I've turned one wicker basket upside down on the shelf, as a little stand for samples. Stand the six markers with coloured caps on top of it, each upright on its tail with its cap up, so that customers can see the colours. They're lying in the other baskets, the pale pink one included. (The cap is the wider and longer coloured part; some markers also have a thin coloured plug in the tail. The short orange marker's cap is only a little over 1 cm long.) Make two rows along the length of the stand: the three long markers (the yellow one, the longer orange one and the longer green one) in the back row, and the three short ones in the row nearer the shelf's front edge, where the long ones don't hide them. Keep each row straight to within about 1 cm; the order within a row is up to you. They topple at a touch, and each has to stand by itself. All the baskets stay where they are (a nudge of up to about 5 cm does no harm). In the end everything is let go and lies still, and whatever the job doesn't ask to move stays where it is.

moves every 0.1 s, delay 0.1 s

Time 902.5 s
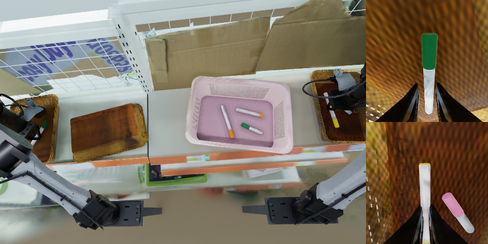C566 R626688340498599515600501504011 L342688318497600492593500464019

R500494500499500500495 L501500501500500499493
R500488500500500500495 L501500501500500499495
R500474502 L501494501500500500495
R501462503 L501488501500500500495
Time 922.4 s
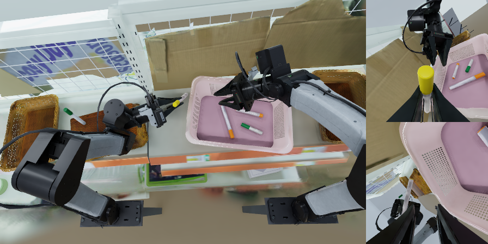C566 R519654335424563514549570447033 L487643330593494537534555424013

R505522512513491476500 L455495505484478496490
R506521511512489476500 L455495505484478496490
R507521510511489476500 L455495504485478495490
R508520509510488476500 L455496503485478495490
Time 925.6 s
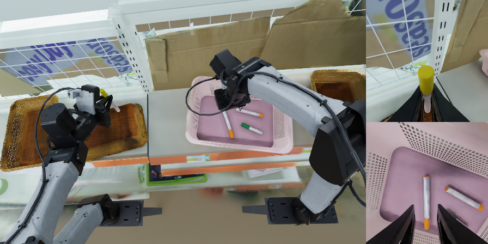C566 R529671337495598517598501521033 L431646337527535590596499471013

R503509498 L498502497
R501503499
hold
hold
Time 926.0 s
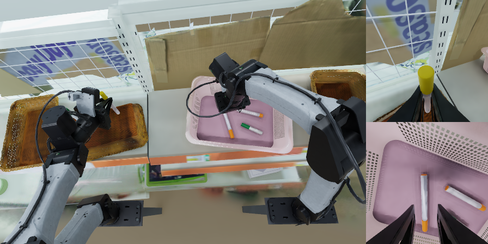C566 R529674336498599515598499521033 L430648336526535590596499472013

hold
hold
R499509500 L502504500501500501490
R499518500 L502508500
R499525498 L502513500500500501490
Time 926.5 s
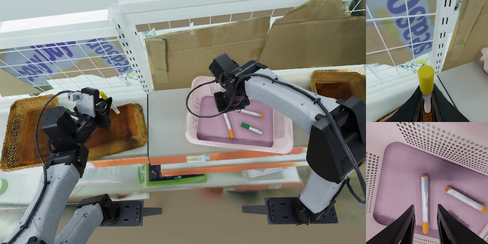C566 R529675337497599517598499521033 L430648336526534590596500472013

R500528497 L502515500500500502490
R500526497 L502514501
R500523498 L501514500
R501517498 L501509501
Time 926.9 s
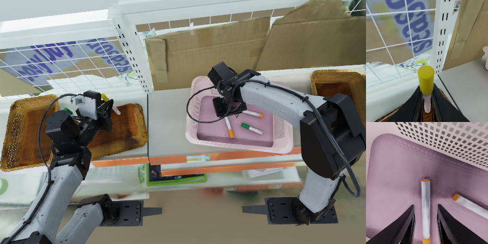C566 R529684336497599516598499521033 L430650336526532591596501472013

R501512498 L501507501
R501506499 L501505501
R500503500 L501505501
R500501500499500500494 L501505501
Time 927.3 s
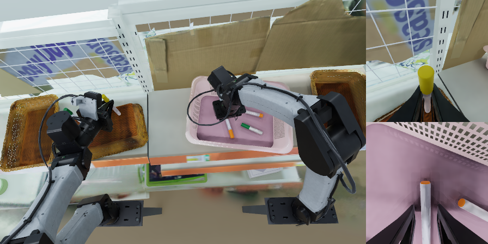C566 R529688336498599516598499521033 L430651336526532591596500473013

R500501500499500500494 L501505501
R500501500499500500495 L501504501499500501532
L501503501499500501532
L501502501499500500520
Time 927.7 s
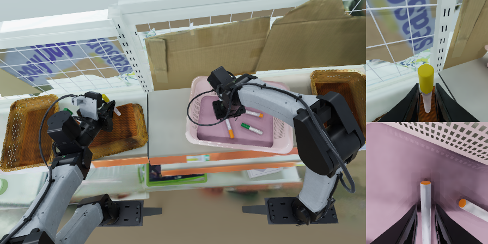C566 R529688336498599515598499521026 L430652336525533591596501473033

hold
R500500501500501500480 L499498494
R500500500500501500480 L497496489
R501500501500500500492 L494492478
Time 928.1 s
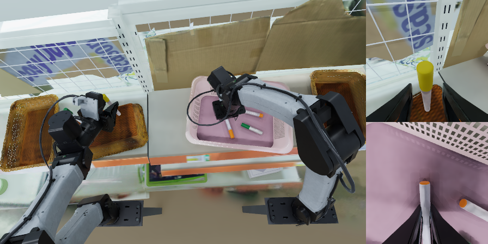C566 R529688336497599515598499521011 L430653335525535590596500473043

R501501501500500500495 L492487470502502500500
R500495501500500500495 L501482470507506502500
R500489500500500500495 L514477473511512503500
R500476502 L528480482513517504500
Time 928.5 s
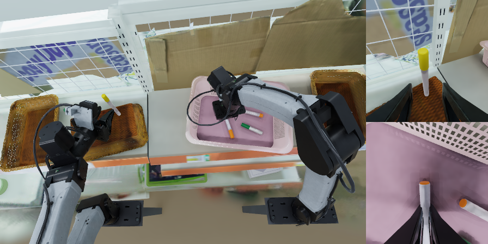C566 R529688335498599514598499521011 L430648326527531591596504471043

R498464504 L534484489514519504500
R495453508503501504490 L539486493515520505500
R494446510504502505490 L542491493513520505500
R492449509502507511490 L542492493513520505500
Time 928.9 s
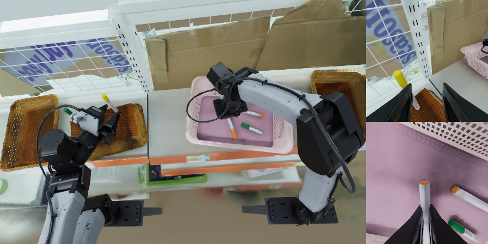C566 R530682334502600509598496521011 L439642324540518590589516457043

R490454507500512516490 L540495494513519506500
R489462504496515519490 L539498494512519506500
R489466503494517521490 L539500494512519506500
R487468503493517521490 L539501493512519506500
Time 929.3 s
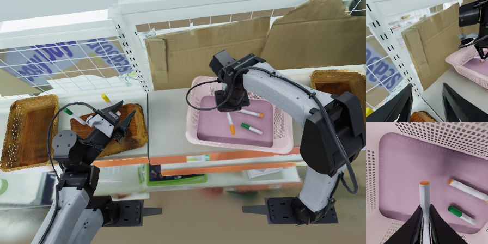C566 R529674335494600503599505510011 L452638324557506582577531444043

R486470501492518521490 L539503493512519507500
R485470500492518522490 L539505493513519507500
R485471499491518521490 L539505493513519507500
R485469498490517521490 L539508492513519507500
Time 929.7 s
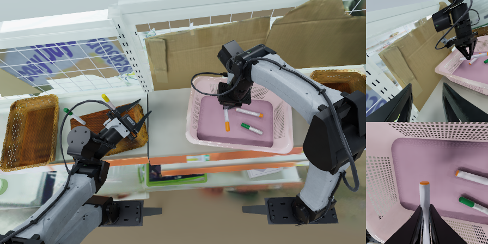C566 R527669334479598495597521490011 L465638323572499570563545436043

R484467499491517522490 L539506492514520507500
R484467499491517522490 L539506494515520507500
R484465498491517521490 L539502496516520507500
R485464498492515519490 L540499497518520506500
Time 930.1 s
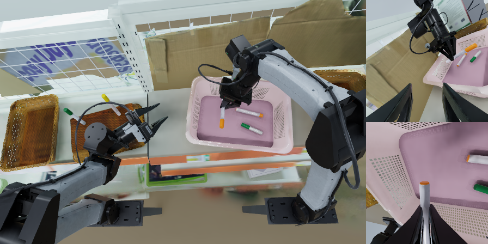C566 R524665333463592488590532470011 L478643322584498554545558432043

R486464498494514518490 L540498497520520506500
R489465499496511516490 L540502497519520506500
R492466499498509514490 L540503497520520506500
R494470500501506511490 L537502497518518505500
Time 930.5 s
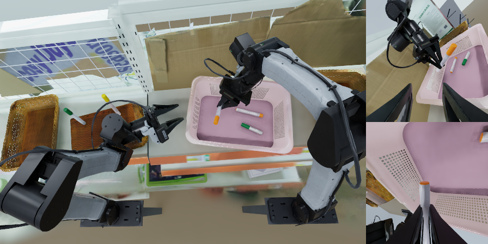C566 R521662333451586484581537454011 L491647321594497535527571435043

R496474500502503508490 L533500498516515503500
R497477500504502507490 L527498499513512502500
R498478501504501506490 L518497500509508501500
R498478501505501506490 L515495501507506500500
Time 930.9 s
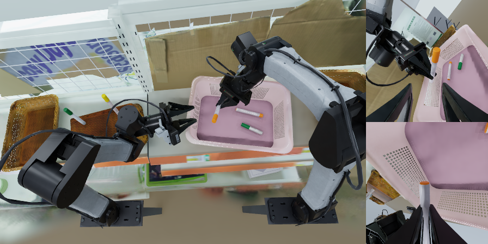C566 R520660332448584483578538450011 L501649321598498521514580442043

R498479501505501506490 L515495502505504500500
R499482501504500505490 L515495503503503500500
R500490500502500503490 L514495504502502499500
L511495506
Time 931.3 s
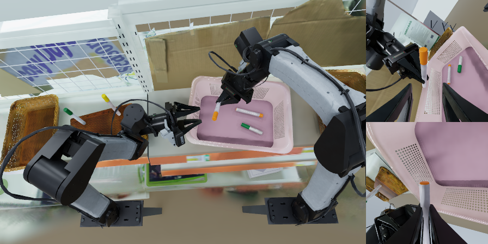C566 R520654333444582487575544451011 L505649319599499516510583445043

L511495507502501499500
L511493508
L512492508
L509494507
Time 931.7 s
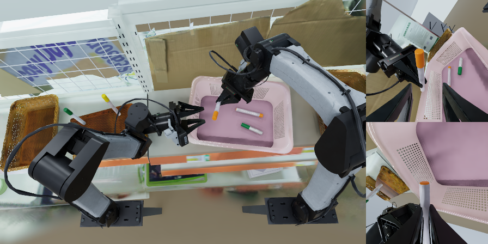C566 R520654333443581487575544451011 L508650320599499515510583445043

L506494507
L504494507
L504494507
L504494507
